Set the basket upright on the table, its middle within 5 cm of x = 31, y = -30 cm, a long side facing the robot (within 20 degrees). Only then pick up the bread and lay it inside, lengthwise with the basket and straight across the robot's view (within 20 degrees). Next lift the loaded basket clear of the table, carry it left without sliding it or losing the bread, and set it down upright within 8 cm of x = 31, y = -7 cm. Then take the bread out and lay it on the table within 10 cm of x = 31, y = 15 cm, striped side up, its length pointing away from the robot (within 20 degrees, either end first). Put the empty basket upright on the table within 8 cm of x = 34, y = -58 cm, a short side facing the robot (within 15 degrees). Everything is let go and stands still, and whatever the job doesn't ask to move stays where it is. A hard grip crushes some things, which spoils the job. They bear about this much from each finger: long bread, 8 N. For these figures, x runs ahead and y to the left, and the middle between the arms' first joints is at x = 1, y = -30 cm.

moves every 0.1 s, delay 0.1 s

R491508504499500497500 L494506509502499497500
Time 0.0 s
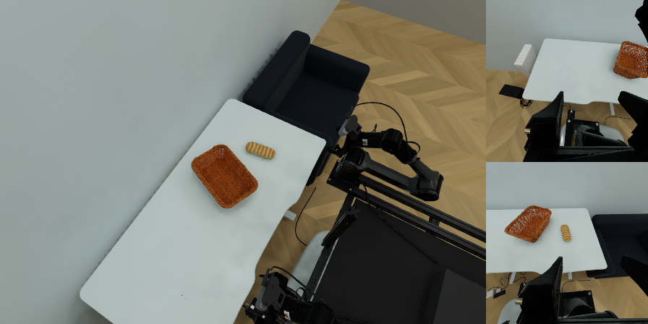C560 R586743420437564545555496583100 L507741280431565533542498591100

R483515509497499495500 L488512518505499494500
R474521513496499493500 L482518527507498491495
R470522515496499493500 L480520533509498489495
R469522517497499492500 L480519536509497489495
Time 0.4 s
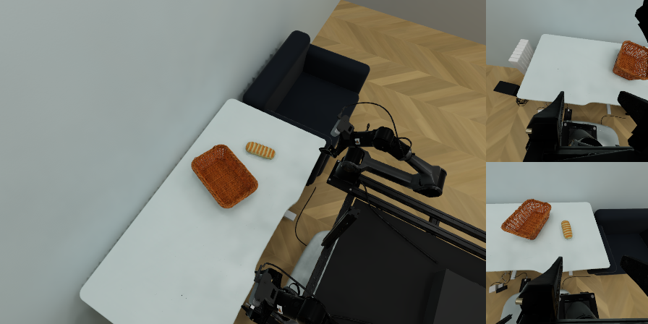C560 R581749422441570541554497584100 L503745285435568534540492591097

R468523517497499492500 L481519537509497489500
R468523517497499492500 L483519537508497489500
R468522517497499492500 L484519537508496489500
R468522517497499492495 L485519538508495489495
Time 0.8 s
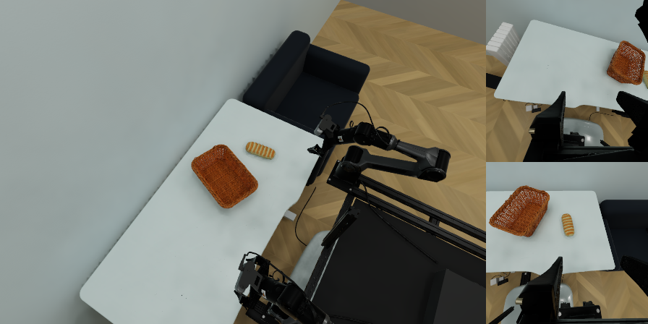C560 R571757427449578536554496584100 L497752296444573538537481591093

R468523517496498492495 L486519538507495489495
R467522517496498492500 L487519538506495489494
R465520518496497492500 L488519538506496489500
R463518518496498493500 L490518540506496489500
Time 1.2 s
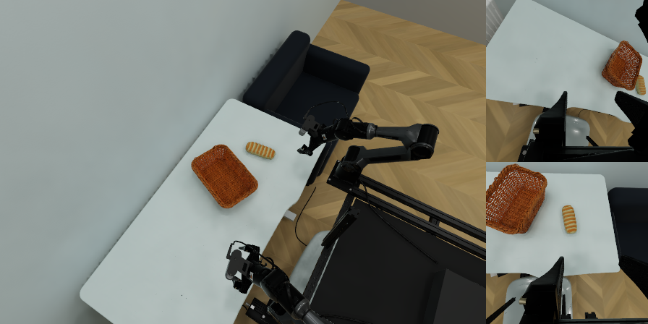C560 R562766432458586530552495585095 L493758307452578540529471591087

R464519518496498493500 L490516541506496489500
R464519518496498493500 L491513543507495489495
R464520518495498492500 L492513544507495489495
R464520518495498491500 L494513544506494489495
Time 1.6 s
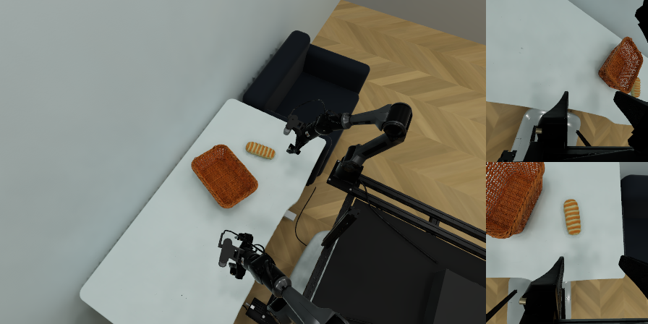C560 R552774436468592523549495587095 L490765319461583541522465591083

R464520518495498491500 L495514544505494489500
R466521517494498490494 L497514543504494489500
R468522516493498490494 L498514543504494489500
R470521514493498490500 L500514543503494489495
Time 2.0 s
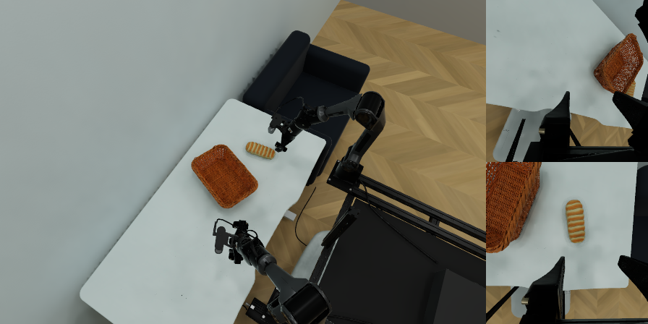C560 R540781442478596516547496588091 L489771332470586541512461591079

R472519514493498490500 L500514544503494489495
R475517513494498490500 L502514543503494489495
R477515512494498491500 L503514543502493489500
R481513510495498492500 L505514543501494489500
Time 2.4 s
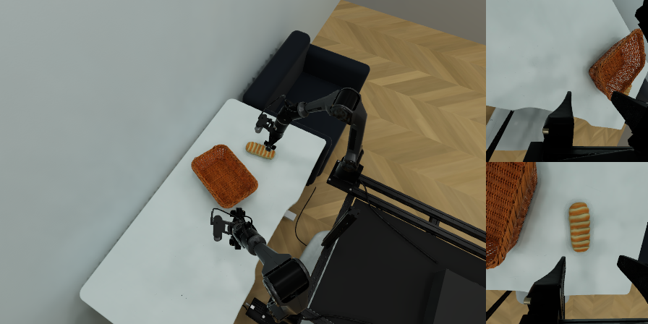C560 R531787446488599509546498589090 L489777345478589540502459591073

R484511508495498493500 L506514542500494489500
R488508507496498494500 L509515538499493488495
R490507506497498495500 L511515536499493488495
R492505506498498496500 L511513532499492489495
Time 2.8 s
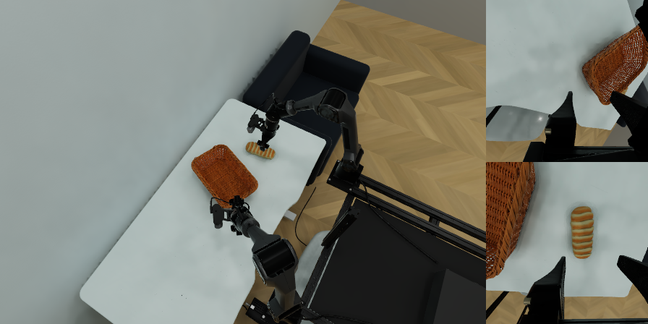C560 R525791448495600504544499590090 L490781359486591540492459591069

R493505505498498497500 L511511529499492489500
R493504504498498497500 L510510525499491490500
R494504504498498497500 L509509522498491490500
R494504504498498497500 L508507518499490491500
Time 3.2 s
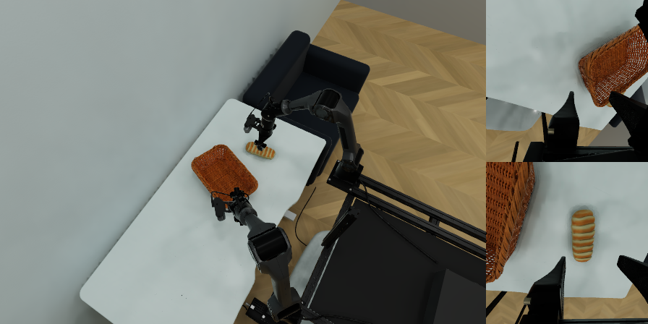C560 R523792450497600502542499591090 L493785368492592538481461590066

R494504504498497497500 L507506515499489491500
R493504504498497496500 L507505512499488492500
R493504505498498497500 L506504510499488492500
R496503504498499497500 L506504509499488493500
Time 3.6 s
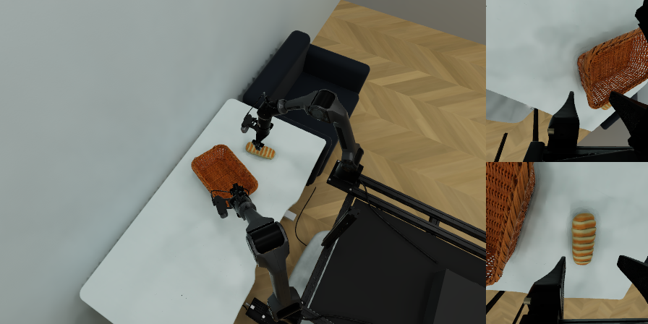C560 R520793451500600501540500591090 L494787372495593536468464587066

R498502502 L505504508499489493500
L505504508499488493500
L504504508499489493500
L505503509499488493500
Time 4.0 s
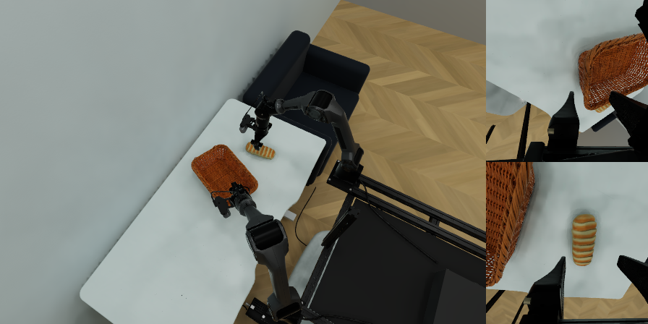C560 R519794451502600499540500592090 L495788375496593536455467583066

L505503509499489493500
L505503506499492494500
L504502503499495496500
L503502501499498498500
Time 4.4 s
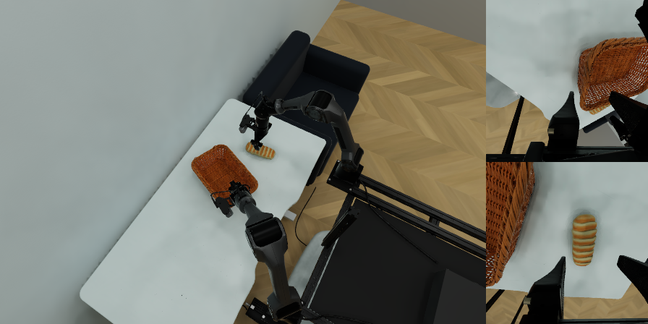C560 R519794451502600499540500592090 L496789377498594535445470578066

L503501501
L503501501
L503501501
L502501501
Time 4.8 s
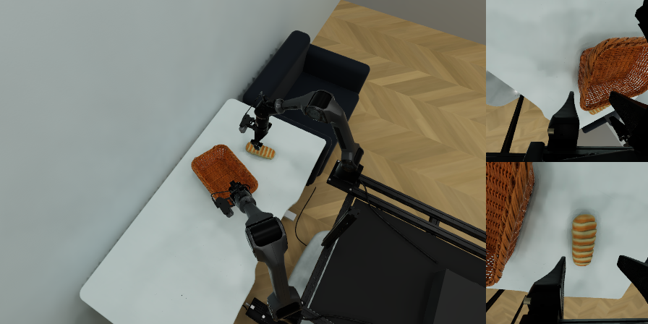C560 R519794452502600499540500592090 L496789377498594534444471577066

hold
hold
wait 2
L500512505
L501523509
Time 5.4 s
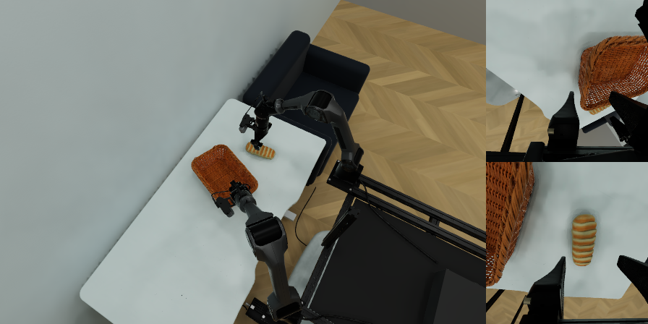C560 R519794452502600499540500592090 L497789377499594534443472577066

L501532513501499500492
L500535517502499501492
L498531518502499501484
L498527517502500501487
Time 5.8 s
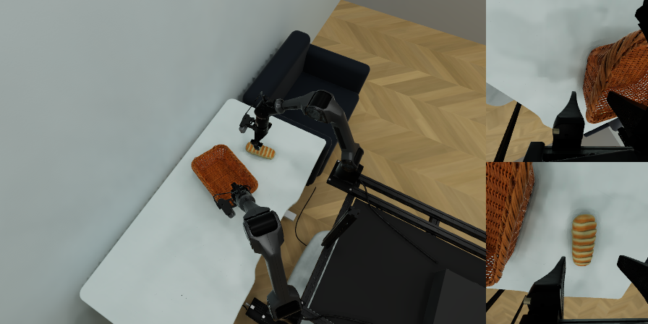C560 R519794452502600499540500592090 L498800380500595532442474577055

L498515512502500501472
L498506507503500501477
L497500505503500502471
L497499504502501502481
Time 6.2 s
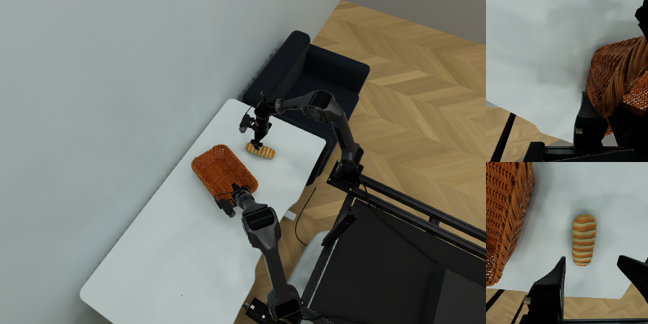C560 R519794452502600499540500592090 L498806383500595532442473577019

L498499502501500501487
L498499502501500501487
L498487502501500501487
L498474502
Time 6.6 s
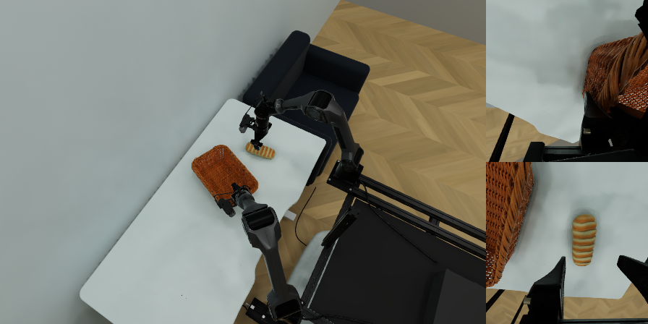C560 R519794452502600499540500592090 L497806383499594533442473577013

L498463502
L498455504
L497464506504501502490
L496475507504501502490
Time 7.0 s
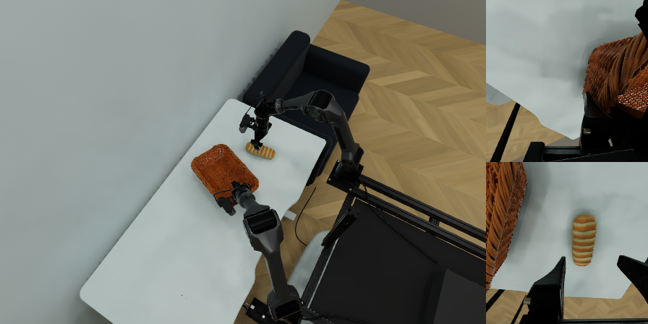C560 R519794452502600499540500592090 L498799382500595530441476577013

L496485507504501502490
L496488506503501502490
L496488506504500502490
L496488506504500502490
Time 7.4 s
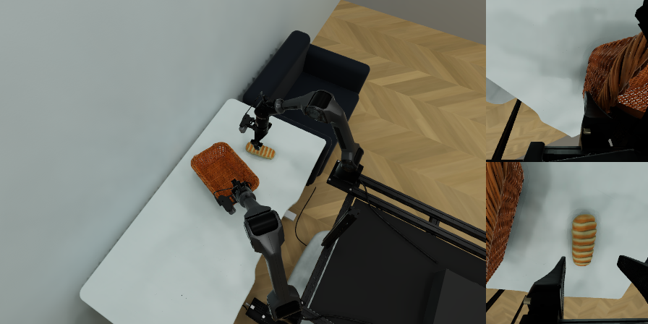C560 R519794452502600499540500592090 L498796382500595531442475577013

L496490506503500502490
L497493505
L498496504
L499498502
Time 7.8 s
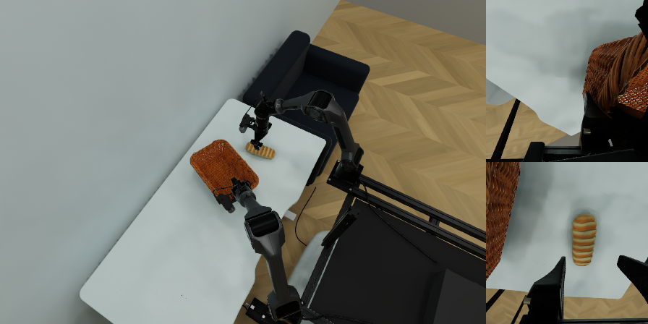C560 R519794452502600499540500592090 L497794383499595533442473577013

hold
hold
hold
L497500489501507500490
L493500476500514500490
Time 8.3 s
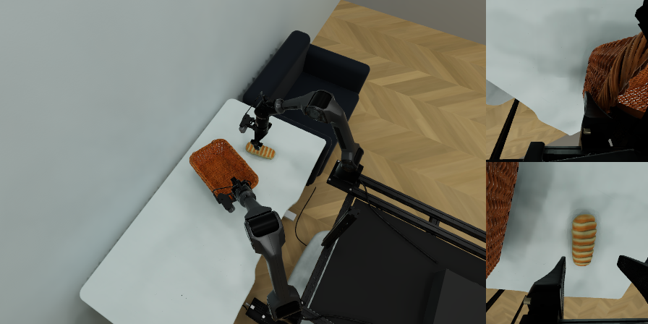C560 R519794452502600499540500592090 L497794384499594533443472577013

L490501464500520500490
L488504457499522499490
L490505453498523499490
L493505453498525498490
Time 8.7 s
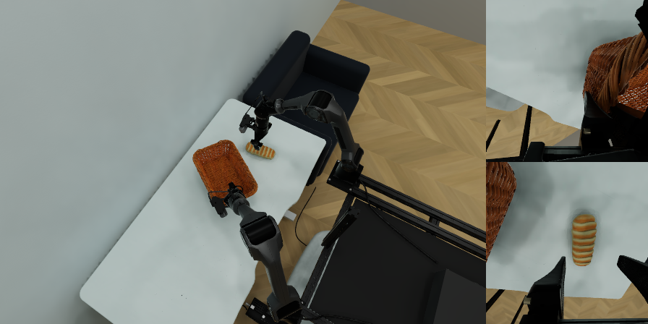C560 R519794452502600499540500592090 L493792375504593535460469586013

L494505453498525497490
L495504453498525497490
L497505455498525497490
L498505457498525496490
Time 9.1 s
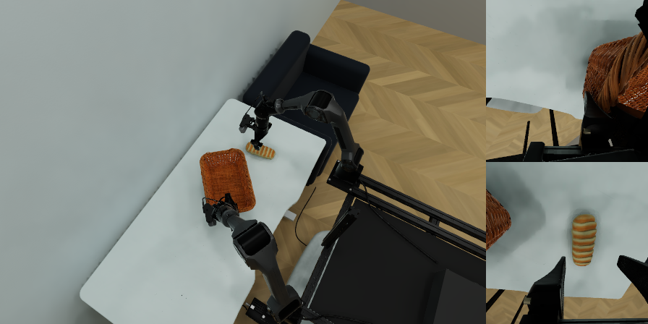C560 R519794452502600499540500592090 L488792361513594533484469594013

L500509462498525496490
L503512466498525496490
L506517475497525496490
L510522481497525495490
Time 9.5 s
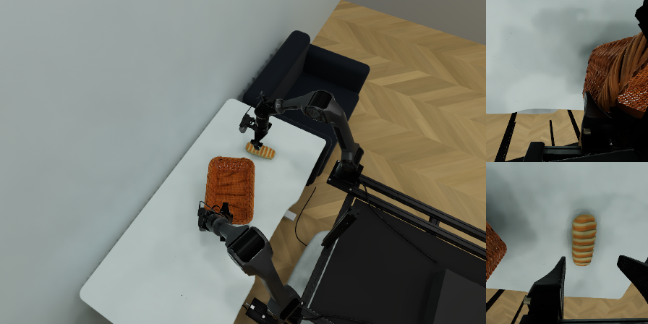C560 R519794452502600499540500592090 L484793352519594529509469595013

L511521488497525494490
L510517491497525495490
L509513493498524495490
L509512492497523495490
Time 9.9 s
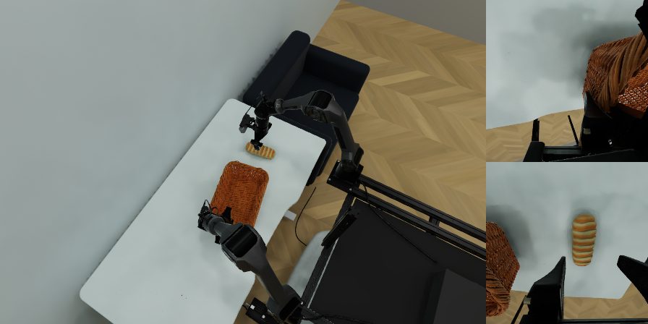C560 R519794452502600499540500592090 L484799350526594522534470589013

L510512492497516495490
L511511492497510494490
L512512493497505494490
L512512494498503494490
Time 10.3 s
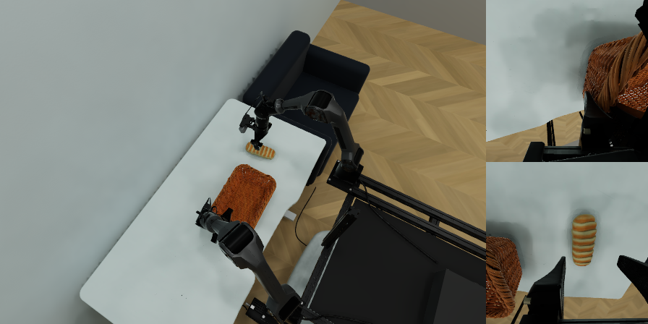C560 R519794452502600499540500592090 L484801349528594517547471583013

L512512494498502494490
L511513494498502495490
L510510495498501495490
L510508495498500495490
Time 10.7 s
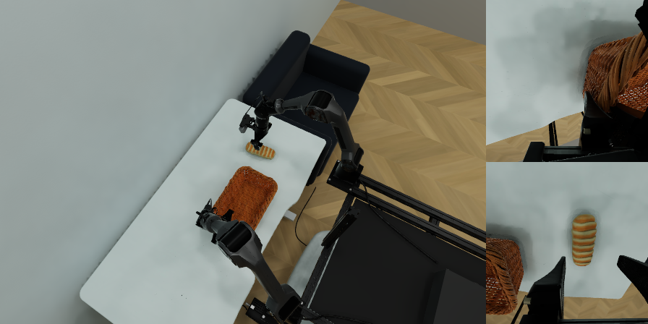C560 R519794452502600499540500592090 L484804349529594516549471582013

L510505496498500495490
L510505496499500495490
L510505496499500495490
L510505496498500495490
L509504495498500496490
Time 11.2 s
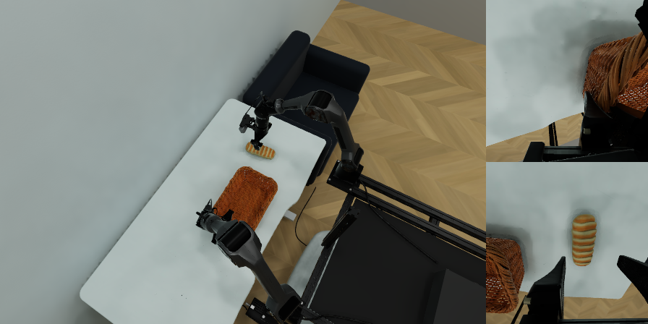C560 R519794452502600499540500592090 L485805349530594516549471582013

L507502495498501496490
L506501496499501497490
L505500497
L502500498
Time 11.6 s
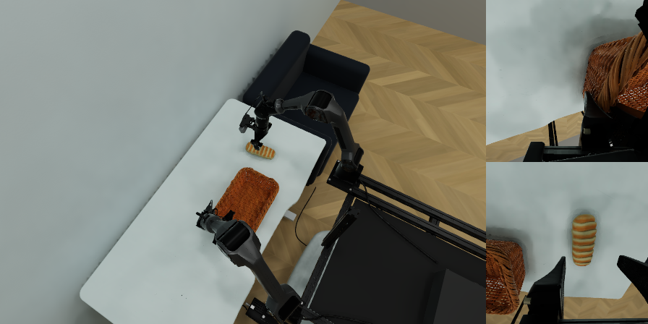C560 R519794452502600499540500592090 L486806348533593515548470582013

L501500498
hold
hold
hold
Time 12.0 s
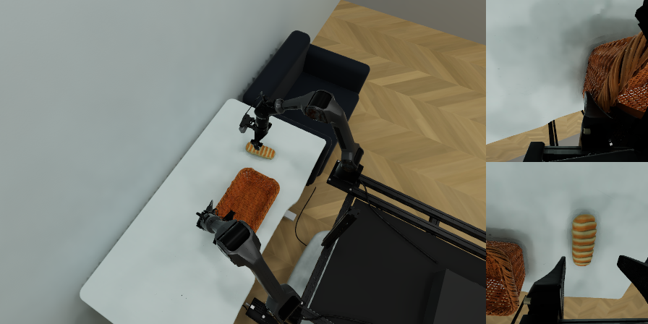C560 R519794452502600499540500592090 L487806348533593514548470582013

hold
hold
R501512500 L500500500500500500527
R501524501 L500500500500500500527
R502535501 L500500500500500500540
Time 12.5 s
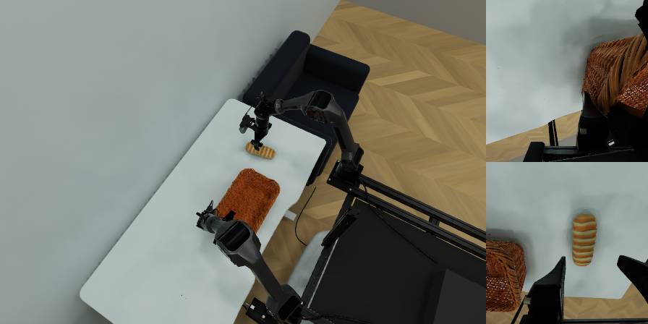C560 R519795452503600499540500592090 L487806348534593514548470582028

R502541501 L499500500500499501525
R503541500500499501493 L494487498500499501513
R502539500500499501493 L490474496
R502534499500499501492 L486463492
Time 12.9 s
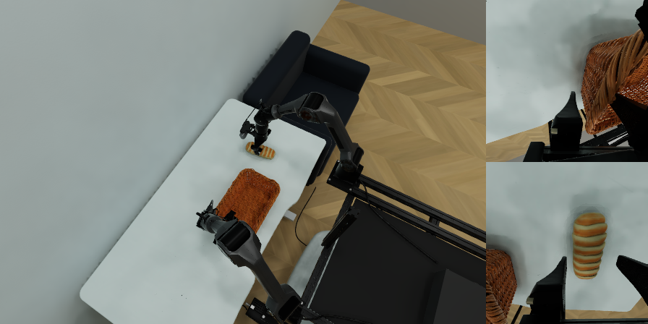C560 R520808452503600498540500592085 L487804348534593515548469582061

R501530500500499501495 L482459489
R502520499 L484471493
R502511499500499500475 L485477488499500503500
R502504499500500500475 L484481482498499505500
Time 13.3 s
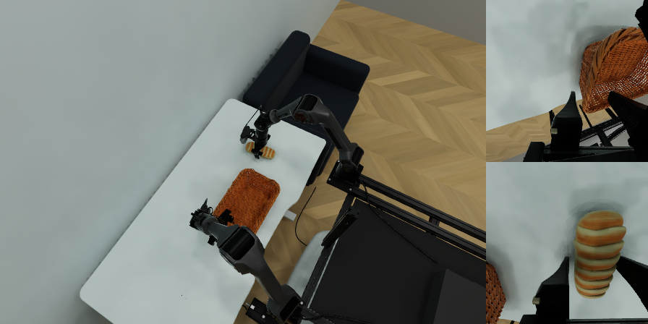C560 R520816452502600498539501592073 L483793345534593515548469582061

R501502499500500500487 L484484477497499507500
R501502499 L485488473496499507500
R501502499 L488494473495499508500
R501502499 L490496476495499508500
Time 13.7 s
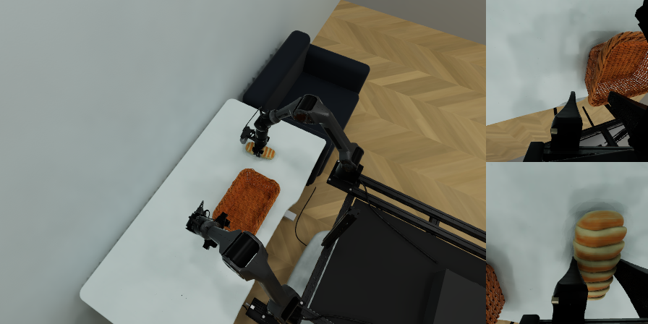C560 R520816452502600498539501592055 L479787338528595513550474583061

R501487499 L490498481495498509500
R501474499 L490499486496498509500
R501473499 L491500492497498508500
R500470500 L492500495498499507500
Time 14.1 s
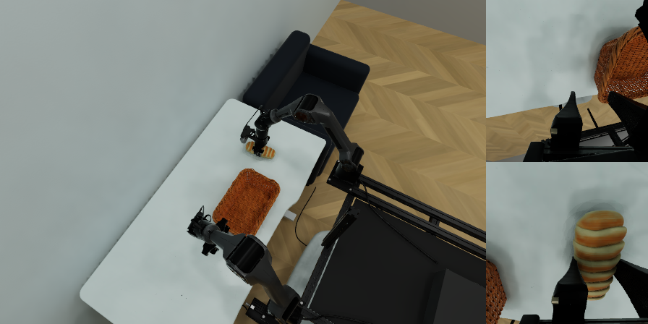C560 R520814452502600498539501592055 L477786332523597508551481584061

R501471500 L493500496498499507500
R501472500 L493500496498499506500
R500474500 L494500497499499506500
R500480501 L495500499499499505500
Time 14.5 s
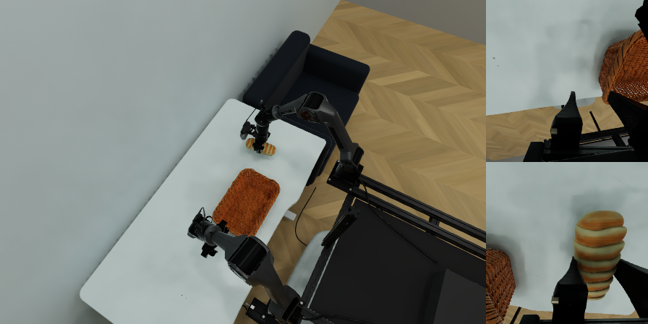C560 R520807452502600498539501592055 L476786330518598506551486585061

R499486501 L495499498499499506500
R498489502 L494499496498499508500
R498491502 L493499494497499510500
R498491502 L492499494496499510500
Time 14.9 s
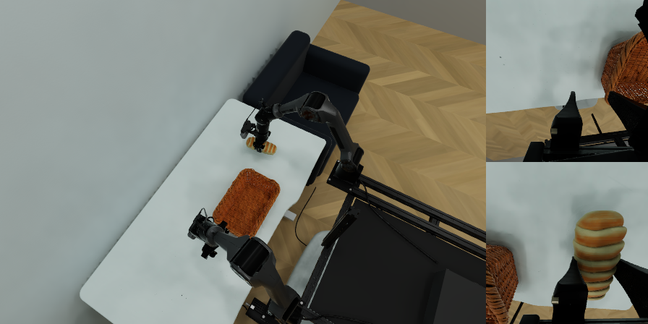C560 R521805451503600498539501592055 L476786328514599504551490585061

R497491502 L492499494496499511500
R497491502 L492498494497499510500
R497493502 L493499497498499508500
R498495502 L494499500500499505500
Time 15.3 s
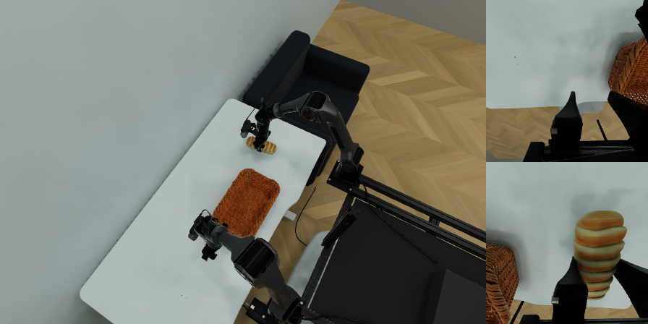C560 R520803451502600498539501592055 L474785325505600499551498586061

R498497501 L496500502500500504500
R499499501 L497500503501500503500
L497500503501500503500
L496499503
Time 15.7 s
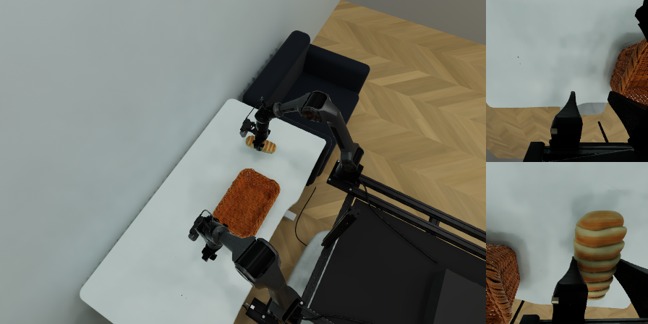C560 R520802452502600498539501592055 L474785325503600498551500586061

L497499503
L498500502
hold
hold
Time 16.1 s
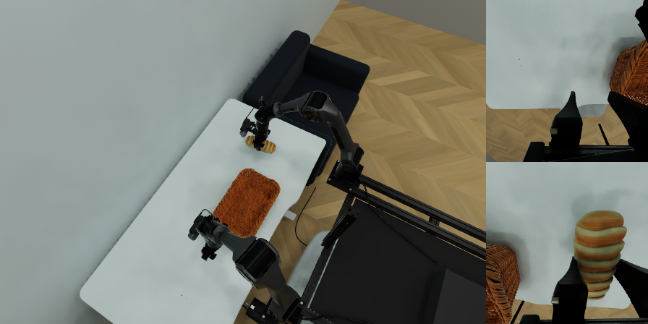C560 R520802452502600498539501592055 L473785325501600499551500586061

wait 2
R498494489500493500500
R496487479500487500500
R495482469500481500500
R494481460500477499500
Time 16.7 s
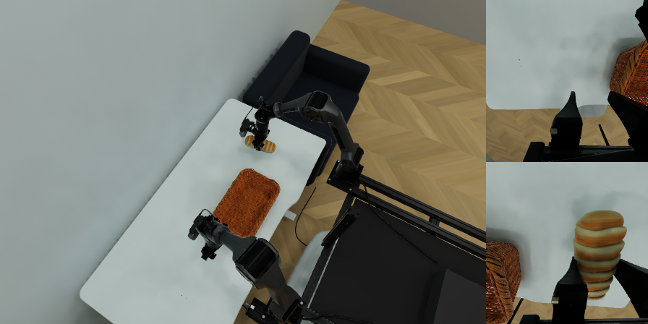C560 R519799450501600499534501594055 L473785326501600499551500586061

R495483457500476499500
R496485457500476498500
R496487457500476498500
R497488457500476498500
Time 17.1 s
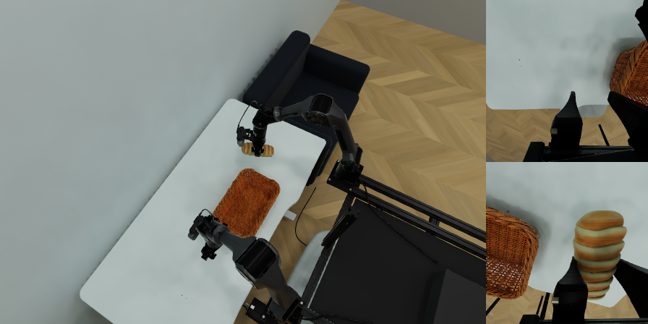C560 R515793437500600499510501599055 L473785326501600499551500586061

R497490457500475498500
R497491457500475499500
R496493457500476499500
R496494457500476499500
